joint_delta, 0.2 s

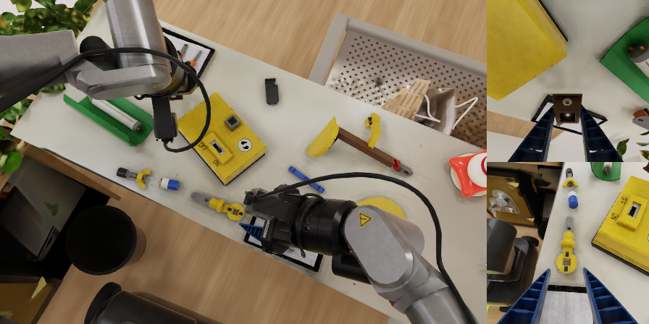R joints -58 -78 71 -101 49 -46 6, 334 -129 45, -4 71 -71, 100 7 2, 44. L joints -92 36 -80 -68 -102 -76 8, 524 116 62, 24 11 -96, -44 90 -1, 32. Camera 228 -157 758, 27 10 -96, 35 -94 0

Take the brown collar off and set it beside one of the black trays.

R500500499500499499500501 L531477484532484525487468
